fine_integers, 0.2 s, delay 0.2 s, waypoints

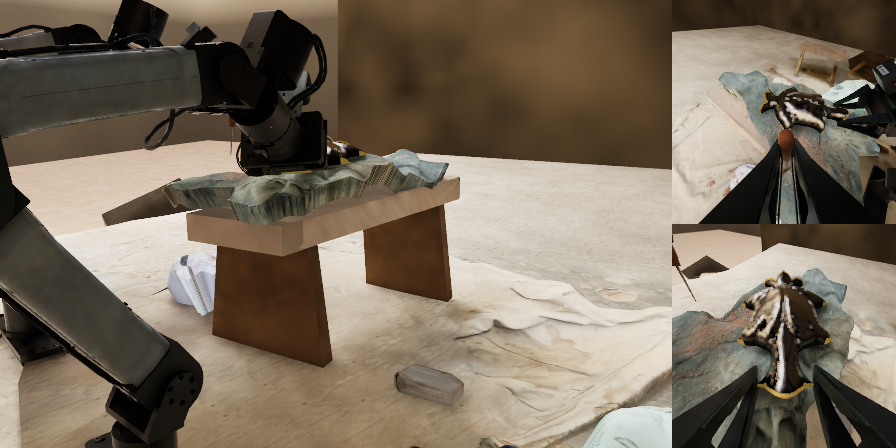R 283 -127 303, 71 52 -47, 63 -77 10, 57. L 293 67 374, 65 -66 -37, -67 -73 13, 13. Camera -189 -745 415, 64 73 -24, 75 -66 0
28332,-12660,30336,-23187,-9046,-14439,5705,29313,6678,37385,21304,-7131,13652,1323

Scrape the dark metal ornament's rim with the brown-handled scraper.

28510,-12921,30539,-23291,-8823,-14582,1626,31045,6230,40385,19541,-8151,15543,0
